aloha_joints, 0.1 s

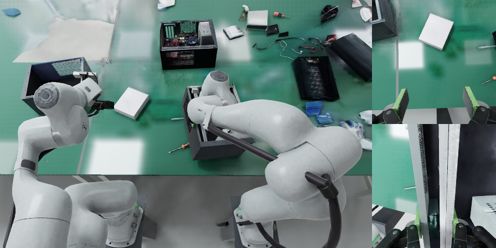R joints 16 -10 15 -144 19 137 7, 381 -45 197, -4 20 -98, 18 -96 -20, 44. L joints 5 -63 5 -161 0 126 9, 350 362 397, 49 0 -87, 0 -100 0, 88. Camera -156 -6 1169, 48 2 -88, 1 -100 -1
[0.092, -1.104, 0.093, -2.810, 0.006, 2.200, 0.165, 1.00, 0.278, -0.169, 0.260, -2.515, 0.336, 2.383, 0.128, 0.51]

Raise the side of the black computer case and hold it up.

[0.092, -1.104, 0.093, -2.810, 0.006, 2.200, 0.165, 1.00, 0.266, -0.247, 0.162, -2.556, 0.464, 2.317, -0.068, 0.05]
